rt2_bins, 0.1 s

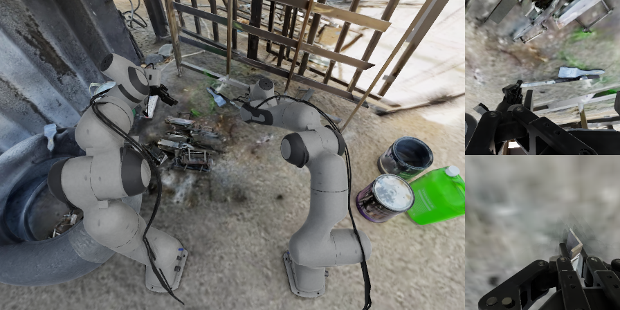R 753 -65 15, 20 18 -96, -80 59 -6, 13. L 633 300 310, 31 -39 -87, 78 62 0, 88. Camera -115 -15 1190, 46 3 -89, 3 -100 -2

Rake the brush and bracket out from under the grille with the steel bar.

0 127 129 128 128 128 130 255 128 128 128 128 128 128 0
